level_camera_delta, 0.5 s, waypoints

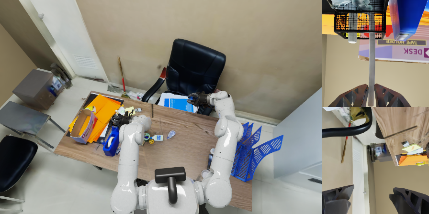R 183 1050 757, -77 48 41, -52 -9 -85, 47. L -374 1121 620, -93 25 26, -26 2 -96, 6. Camera 1284, -2 84 54, 100 2 0

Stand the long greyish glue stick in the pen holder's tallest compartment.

R500500500500500500501 L499500500500500500513
